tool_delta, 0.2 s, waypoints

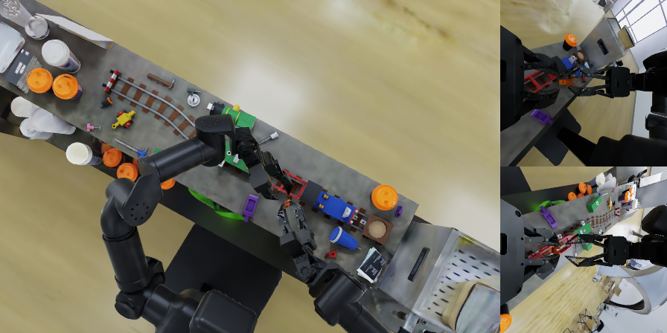R 115 1214 -30, -19 63 75, 87 -25 43, 20. L 99 1217 4, 46 68 -57, -87 25 -42, 34. Camera 1438, 0 100 8, 100 0 0

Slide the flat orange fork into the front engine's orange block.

R500500500500500500480 L500499487501500500499
